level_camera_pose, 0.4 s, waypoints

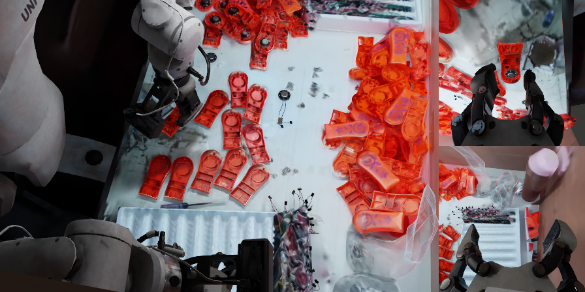R 56 740 171, 82 58 -4, -5 0 -100, 120. L -83 920 612, 0 100 0, -78 0 63, 46. Camera 953, 0 87 50, 100 0 0
R514685293582558496495500400120 L479730403500600500422500563046

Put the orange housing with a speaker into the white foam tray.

L479734403499600500422500563046
